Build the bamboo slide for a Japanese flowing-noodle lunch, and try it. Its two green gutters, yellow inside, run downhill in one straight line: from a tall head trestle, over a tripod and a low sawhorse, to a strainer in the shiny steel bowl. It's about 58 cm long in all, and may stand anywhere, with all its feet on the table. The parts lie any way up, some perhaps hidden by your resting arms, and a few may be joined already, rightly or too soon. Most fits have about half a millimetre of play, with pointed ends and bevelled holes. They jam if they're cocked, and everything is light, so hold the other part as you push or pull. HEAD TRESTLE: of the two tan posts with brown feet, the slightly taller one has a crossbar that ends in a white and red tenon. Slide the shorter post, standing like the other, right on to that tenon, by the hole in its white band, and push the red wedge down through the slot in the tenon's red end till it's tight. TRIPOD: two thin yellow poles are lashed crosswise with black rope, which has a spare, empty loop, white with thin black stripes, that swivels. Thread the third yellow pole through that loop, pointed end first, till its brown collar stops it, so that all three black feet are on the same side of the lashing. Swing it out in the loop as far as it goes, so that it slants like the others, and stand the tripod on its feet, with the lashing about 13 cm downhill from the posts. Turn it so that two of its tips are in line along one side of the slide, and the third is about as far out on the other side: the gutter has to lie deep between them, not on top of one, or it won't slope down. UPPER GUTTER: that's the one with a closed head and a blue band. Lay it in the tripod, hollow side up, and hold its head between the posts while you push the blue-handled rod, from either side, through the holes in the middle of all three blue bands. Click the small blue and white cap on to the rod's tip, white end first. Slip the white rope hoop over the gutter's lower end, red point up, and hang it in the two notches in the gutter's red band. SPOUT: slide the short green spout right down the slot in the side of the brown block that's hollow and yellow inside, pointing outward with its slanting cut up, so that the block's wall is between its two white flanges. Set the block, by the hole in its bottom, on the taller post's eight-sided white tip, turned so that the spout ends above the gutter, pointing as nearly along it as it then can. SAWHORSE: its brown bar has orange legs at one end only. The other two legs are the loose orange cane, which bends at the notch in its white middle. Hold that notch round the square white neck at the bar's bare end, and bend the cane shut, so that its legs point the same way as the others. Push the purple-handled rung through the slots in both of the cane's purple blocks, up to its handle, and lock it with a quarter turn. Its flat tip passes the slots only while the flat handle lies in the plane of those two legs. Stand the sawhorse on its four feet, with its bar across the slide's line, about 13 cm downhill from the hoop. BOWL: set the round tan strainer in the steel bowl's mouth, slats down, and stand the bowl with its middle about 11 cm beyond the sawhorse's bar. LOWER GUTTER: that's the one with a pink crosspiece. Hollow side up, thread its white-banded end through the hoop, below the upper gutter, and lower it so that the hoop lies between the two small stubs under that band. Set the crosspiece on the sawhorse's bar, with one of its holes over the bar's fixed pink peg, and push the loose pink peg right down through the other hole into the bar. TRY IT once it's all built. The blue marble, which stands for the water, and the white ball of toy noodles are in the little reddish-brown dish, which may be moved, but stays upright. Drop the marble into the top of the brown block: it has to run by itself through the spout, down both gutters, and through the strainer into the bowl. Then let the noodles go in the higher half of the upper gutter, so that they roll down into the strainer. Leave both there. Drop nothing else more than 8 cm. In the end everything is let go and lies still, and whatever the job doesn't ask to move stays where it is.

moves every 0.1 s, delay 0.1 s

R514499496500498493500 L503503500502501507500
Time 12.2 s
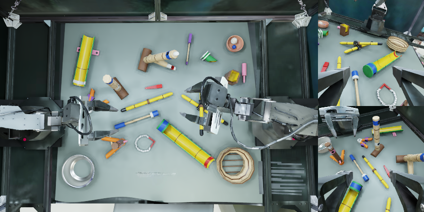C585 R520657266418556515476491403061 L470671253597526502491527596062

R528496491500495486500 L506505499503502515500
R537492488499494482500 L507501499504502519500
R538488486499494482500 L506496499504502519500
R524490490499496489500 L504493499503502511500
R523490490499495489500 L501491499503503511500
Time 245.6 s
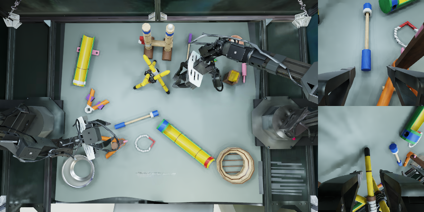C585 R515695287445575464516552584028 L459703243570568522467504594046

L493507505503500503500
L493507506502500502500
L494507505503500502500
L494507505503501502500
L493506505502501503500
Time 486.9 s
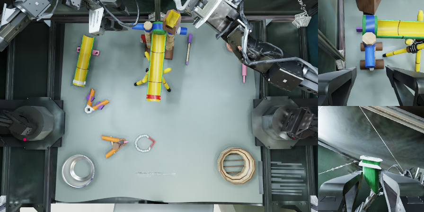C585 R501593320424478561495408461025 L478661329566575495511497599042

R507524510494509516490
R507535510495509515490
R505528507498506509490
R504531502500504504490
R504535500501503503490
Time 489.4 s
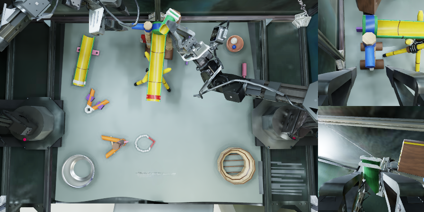C585 R506637319435464567518407468025 L478661329566575495511497599042

R502503500
R503503500
R503503500
R503503500
R503503500
R502503500
R502502500
hold
R502502501
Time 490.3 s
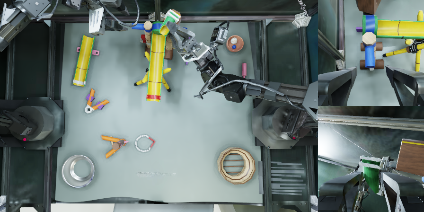C585 R506638319434465566517407467025 L478661329566575495511497599042

R501501501
R501501501
hold
R501501501
hold
hold
R501501501
hold
R501501501
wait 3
R500503500
R499505500
R499508501499500501490
R499508501
R499508501
R499508500
R499506500
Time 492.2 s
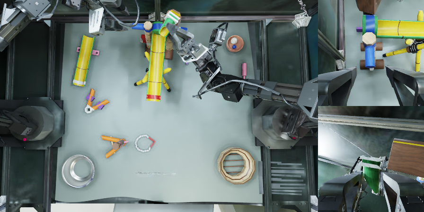C585 R505641319434465567517407467025 L478661329566575495511497599042

R499503500
hold
hold
hold
hold
hold
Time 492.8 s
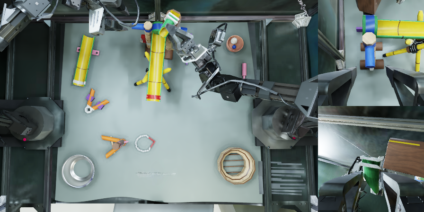C585 R505642319434465567517407468025 L478661329566575495511497599042

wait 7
R500502500
R500504500
R500504500499501499490
R500505499498500497490
R499505498497500495490
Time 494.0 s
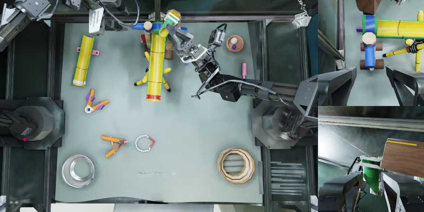C585 R505643319435466567517406469025 L478661329566575495511497599042

R499502498497500494490
R500499498497500493490
R500498497496500493490
R500499497496500493490
R500499497496500493490
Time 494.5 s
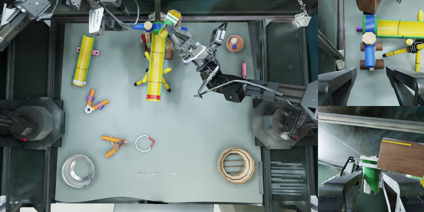C585 R505645320432477569506404474025 L478661329566575495511497599042

R500501498496500492490
R499501497496499492490
R499502497496499492490
R499502498495500492490
R499504498496500493490
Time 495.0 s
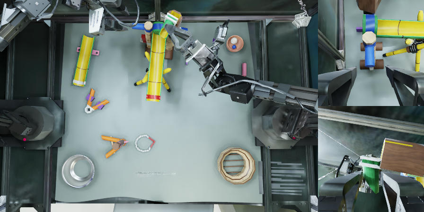C585 R506645320430487570496402478025 L478661329566575495511497599042

R498504499496499494490
R497507499497499496490
R497508500497500497490
R498508500
R498507499
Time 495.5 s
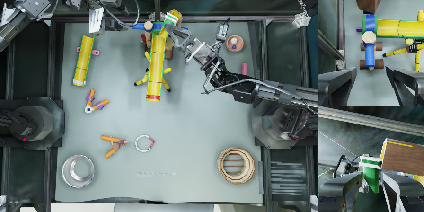C585 R505645320430491570492402481025 L478661329566575495511497599042

R498507499
R498507499
R498507499
R498508499
R498507499
R498507499
R498507499
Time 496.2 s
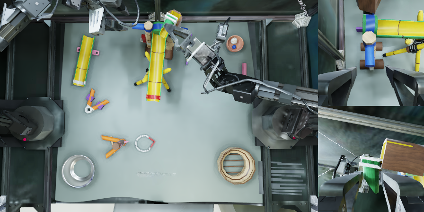C585 R505645320430492571492402481025 L478661329566575495511497599042

R499507499
R499507499
R499506499
R499506499
R499507499
R499506499
R499507499
R499509499
R499511499
R500513499
R500514499
R499516498
R500518498
R500520498
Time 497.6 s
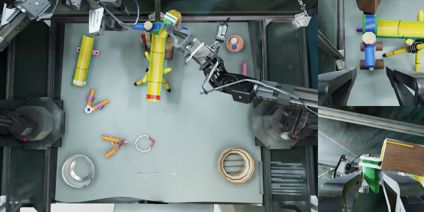C585 R505645320430490571493402480025 L478661329566575495511497599042

R500522498498499498490
R501524498497499497490
R501526498497499496490
R501528498497500496490
R501531498496500495490
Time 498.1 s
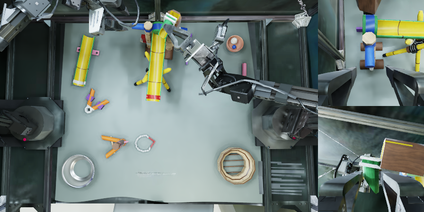C585 R505645320430487570496403478025 L478661329566575495511497599042

R501532498496499495490
R501535498495499494490
R501536498495499494490
R502538498495500494490
R502540498495500493490
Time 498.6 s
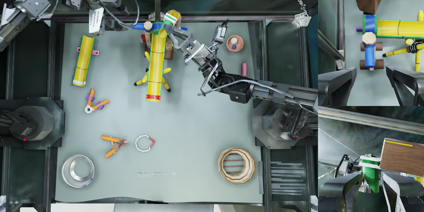C585 R505645320430484570498403476025 L478661329566575495511497599042

R502543498494500493490
R501542498493499492490
R501541497493499492490
R501541498493499492490
R502542498493500492490
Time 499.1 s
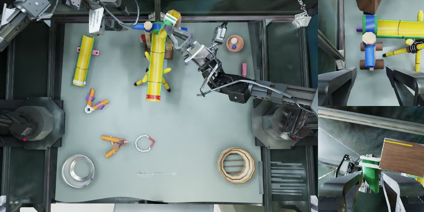C585 R505645319430483570499403475025 L478661329566575495511497599042

R502542498493500491490
R502541498493500491490
R502542498493500491490
R502542498493500491490
R502542498493500492490
R502542498493499491490
R502541498493499491490
R502542498493500491490
R501541498493500492490
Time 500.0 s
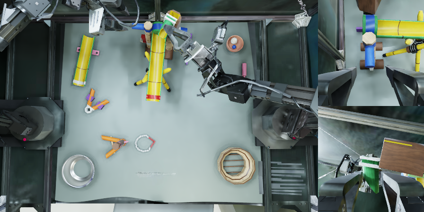C585 R505645319430483569499403475025 L478661329566575495511497599042

R502541498493500492490
R502541498493500492490
R500500500500500500490
hold
R500504500
R500505500
R500504500499500501490
R501503499499499503490
R501502499500499505490
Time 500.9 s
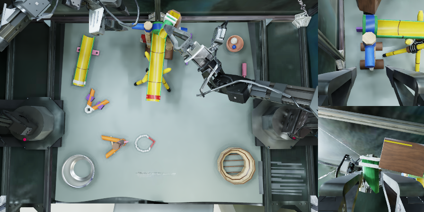C585 R505645319431481570501403475025 L478661329566575495511497599042

R500500498500499505490
R501501498501499504490
R501501497501499504490
R500501497501499503490
R500501497
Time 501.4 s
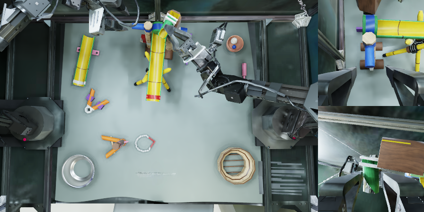C585 R505645319432476569508404474025 L478661329566575495511497599042

R500501497
R500502497
R500502497
R500501497
R500502497
R500502497
R500501497
R500501497
R500501497
R500502497
R500502497
R499502498
R500501498
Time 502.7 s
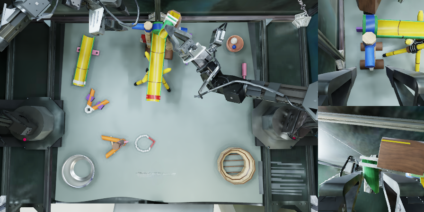C585 R505645319432475569509404474025 L478661329566575495511497599042

R500501498
R500502498
R499502498
hold
hold
R499502498
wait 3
R500501498
R500502498
R500503498499499499490
R500504498
R500503499
R500503500
R499503500
R499503500
R499503500
R499503500
R499503500
R499503500
R499503500
R499503500
R499503500
R499503500
R499503500
R499503500
R499503500
R499503500
R499503500
R499503500
R499503500
R499503500
R499503500
R500502500
R500501501
hold
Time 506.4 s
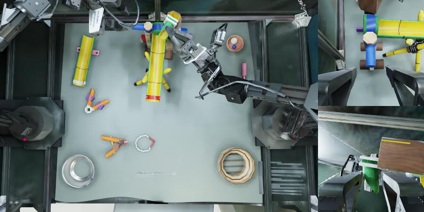C585 R505645318431476568509404474025 L478661329566575495511497599042

hold
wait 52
R500500501
R500499501
R500498501
R500497501
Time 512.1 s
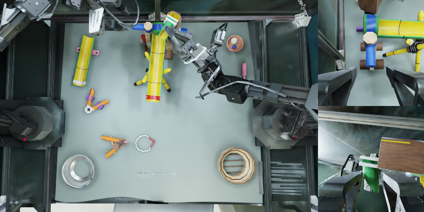C585 R505645318431476568508404475025 L478661329566575495511497599042

R500497501
R500497501
R500497501
R500498501
R501497501
R500498501
R501497501
R500497501
R500498501
R500497501
R500497501
R500497501
R500497500
R500497501
R500497501
R500497501
R500497501
R500497501
R500497501
R500497501
R500497501
R500497501
R501498501
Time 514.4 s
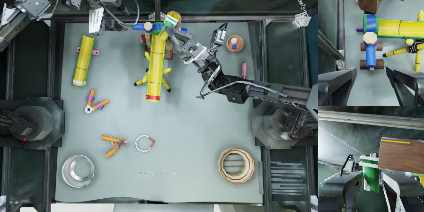C585 R505645318430477568508403475025 L478661329566575495511497599042

R500498500
R500498501
R500497501
R500498501
hold
R500498501
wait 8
R501498501
hold
hold
hold
R501493500
R501489500499500499490
R500485499
R501481499499501500490
R501481499
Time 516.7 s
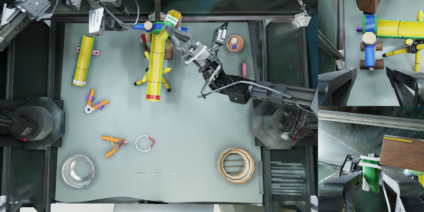C585 R505644318430482569504403478025 L478661329566575495511497599042

R500484499
R500486500
R500487500502500502490
R500487501502500502490
R500486500502500503490
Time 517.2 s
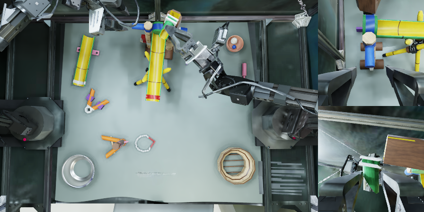C585 R505643318430483569503402479025 L478661329566575495511497599042

R500486500502500503490
R500486500502500503490
R500486501502500503490
R501487501502500503490
R501486501502500503490
R500487501502500503490
R500488501502500503490
R500486501502500503490
R500486501502500503490
R501487501502500503490
R501486501502500503490
R501486501502500503490
R500487500502500503490
R501486500502500503490
R501486500502500503490
R501486500502500503490
R501488501502500503490
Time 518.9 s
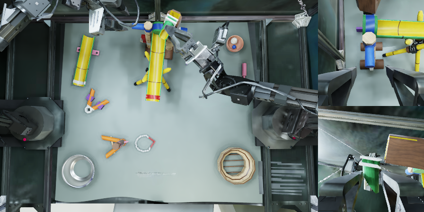C585 R505643318430482569503402478025 L478661329566575495511497599042

R500488500502500503490
R501489501502500503490
R501490502502500503490
R500491501
R501491502
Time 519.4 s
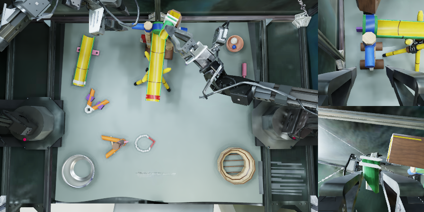C585 R505641317429481568504403477025 L478661329566575495511497599042

R501492502
R501493502
R501493502
R501492502
R501493502
R501493502
R501493502
R501492502
R501492502
R501492503
R501492502
R501495503
R501497503
R502499504501500503490
R502502505
R502505505501499502490
R503506505
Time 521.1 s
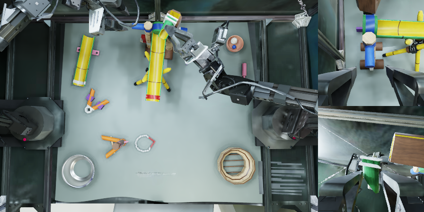C585 R505641317429478567508403476025 L478661329566575495511497599042

R503505504
R503504504
R503503503
R503504503
R502503503
R502503503
R502503503
R502503503
R502503503
R503503503
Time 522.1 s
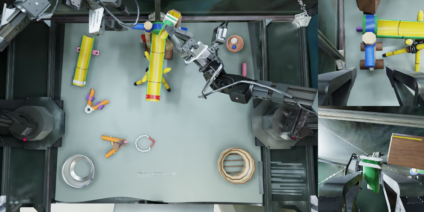C585 R505642318429477567509403476025 L478661329566575495511497599042

R502501501
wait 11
R500500500
R500502502
R500503501
R499505501
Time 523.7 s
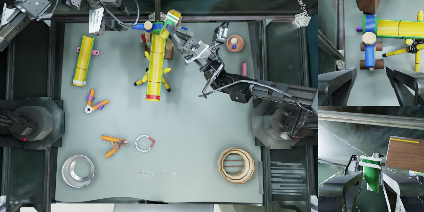C585 R506642318430476567509403476025 L478661329566575495511497599042

R499507500
R499507500
R499506500
R499505500
R499504500
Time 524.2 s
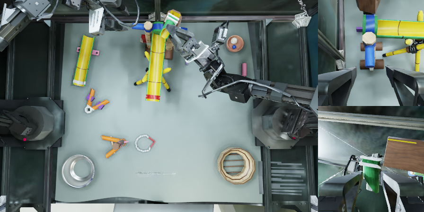C585 R506643318430476567509403476025 L478661329566575495511497599042

R499503500
R499503500
R499504500
R499504500
R499503500
R499502500
R499502500
R499502500
R499502500
R499502500
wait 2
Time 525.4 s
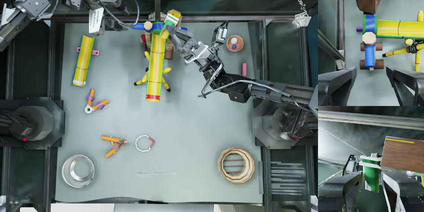C585 R506644318429477567508403476025 L478661329566575495511497599042

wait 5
R501500499
R502501499500500499490
R503502500499500497490
R502504499498500495490
R502501500497500494490
R501503500496500493490
R502503501497500495490
R502499501
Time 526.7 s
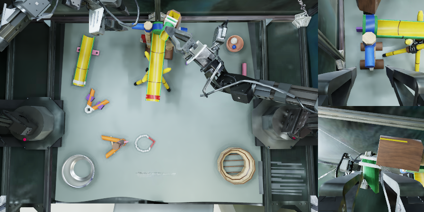C585 R505647318427487567500402480025 L478661329566575495511497599042

R502496500
R502495500
R502495500
R503495501
R502495500
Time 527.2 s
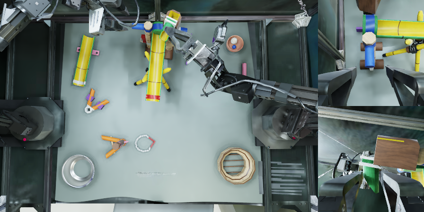C585 R505647318427488567499402481025 L478661329566575495511497599042

R502496500
R502496500
R502497500
R502497500
R501499500
R501499500
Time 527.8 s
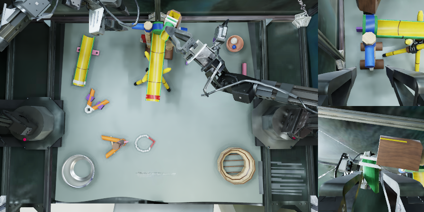C585 R506646318427487567500402480025 L478661329566575495511497599042

R501499500
hold
R501498500
R501498500
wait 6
R500501500499501497490
R499502501498501494490
R498503501497501494490
R497505501496500495490
R497504500497500498490
R497503501
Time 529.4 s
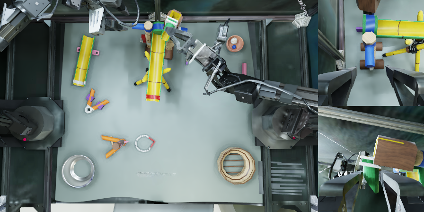C585 R506648318427495568491402483025 L478661329566575495511497599042

R498505501
R497507500
R497506500
R498506501
R498506500
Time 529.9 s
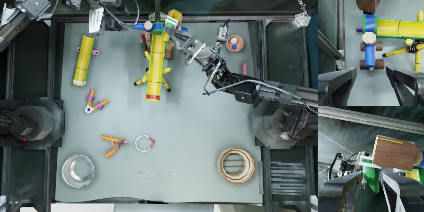C585 R506648319427494568492402483025 L478661329566575495511497599042

R498506500
R498506500
R498506501
R498506500
R498505500
R498504500
R499504501
